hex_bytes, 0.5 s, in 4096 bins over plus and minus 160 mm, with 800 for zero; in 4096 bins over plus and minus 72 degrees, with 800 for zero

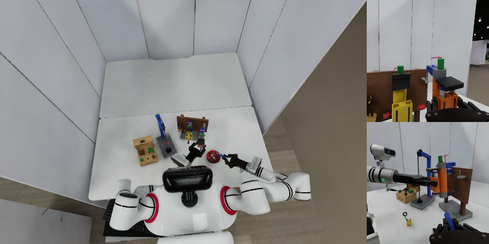R 224 1159 415, -83 26 50, 52 0 85, 13. L 80 1110 475, 58 12 81, 81 -4 -58, 45. Camera 1326, -2 87 50, 100 2 0

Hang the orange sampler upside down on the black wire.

800800800800800800FFF77F7B94847B78CF7ED75B
